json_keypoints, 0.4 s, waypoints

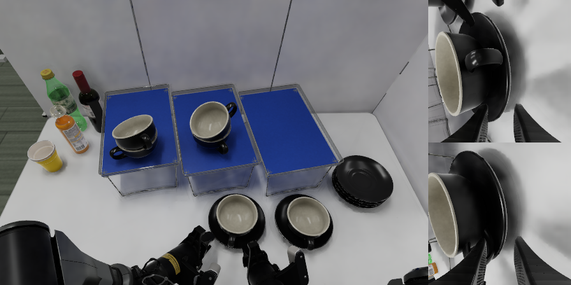R 189 -74 54, 73 20 -65, -61 -23 -76, 24. L 218 27 55, 59 -54 -60, -48 36 -80, 22. Camera 1 8 732, 61 0 -79, 0 -100 0
{"right": {"points": [101.2, -99.0, 132.1, 202.2, -69.4, 70.4, 175.6, -79.5, 37.4]}, "left": {"points": [146.9, 92.7, 126.4, 207.5, 34.9, 37.9, 227.9, 19.8, 71.8]}}

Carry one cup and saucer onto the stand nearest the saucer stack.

{"right": {"points": [100.1, -86.3, 120.9, 204.8, -64.7, 62.3, 178.9, -70.5, 29.2]}, "left": {"points": [150.9, 84.6, 120.0, 209.0, 28.3, 29.0, 228.1, 10.5, 61.8]}}
